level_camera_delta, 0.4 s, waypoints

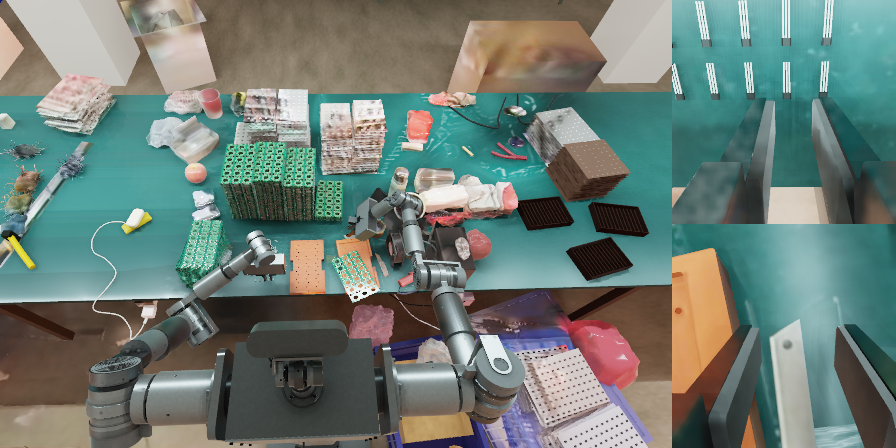R 83 1266 777, -53 85 4, 8 0 100, 27. L -234 1274 567, 0 100 0, 100 0 3, 14. Camera 1309, 2 84 54, 100 -2 0

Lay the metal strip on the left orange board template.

R498527500500500500501 L500500500500500500499
